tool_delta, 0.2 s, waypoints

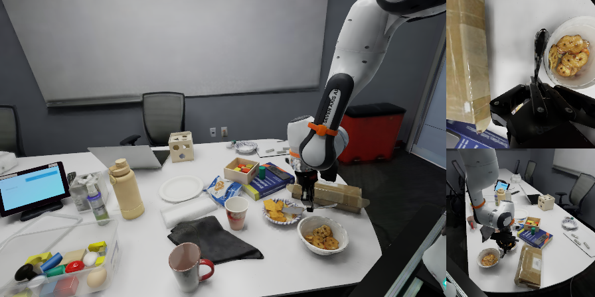R 285 565 640, 16 98 -13, -50 -3 -87, 7. Camera 630, -3 42 91, 100 7 0

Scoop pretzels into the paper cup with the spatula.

R495498503500485501494
